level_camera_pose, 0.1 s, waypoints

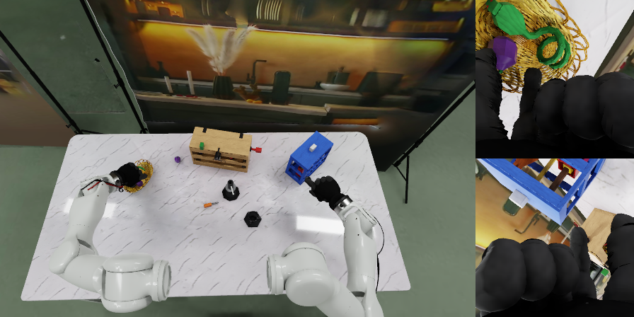R 317 1121 514, -45 83 32, 29 48 -83, 34, tips -5 -123 194, 0 -178 195, 10 -130 121, 20 -128 110, 29 -125 98. L -467 1238 592, -15 98 10, 53 0 85, 36, tips -47 132 184, -43 188 184, -16 137 116, -2 136 108, 9 134 100. Camera 1298, 0 87 50, 100 0 0
R579780379455583532529548417034t500500500i500500500m500500500r500500500l500500500 L383810398485598510553500585036t500500500i500500500m500500500r500500500l500500500

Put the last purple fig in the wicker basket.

R579780379455583532529548417037t501500500 L383809398485598509553500585039i501499500
